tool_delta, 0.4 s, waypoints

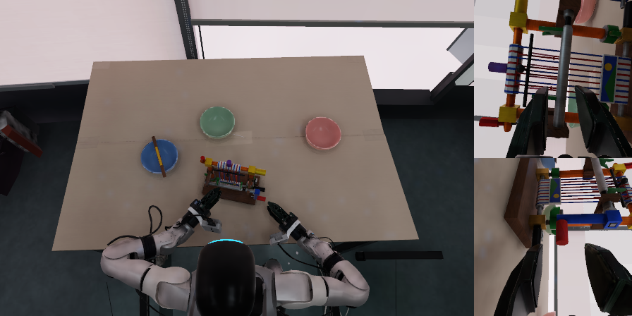R 110 1003 249, -72 6 70, -1 -100 7, 37. L -58 940 282, 67 1 74, 8 99 -8, 24. Camera 1077, 0 92 39, 100 0 0

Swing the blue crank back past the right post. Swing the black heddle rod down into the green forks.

R496510508528493543501 L504475500504506444501
